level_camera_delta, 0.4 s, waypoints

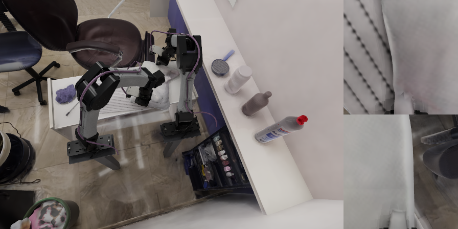R 29 857 720, -46 88 10, 24 1 97, 9. L -47 857 434, -11 99 2, 28 2 96, 9. Camera 881, 12 91 40, 99 -13 0

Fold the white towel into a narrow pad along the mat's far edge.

R501472499500501499491 L499473500500501500491
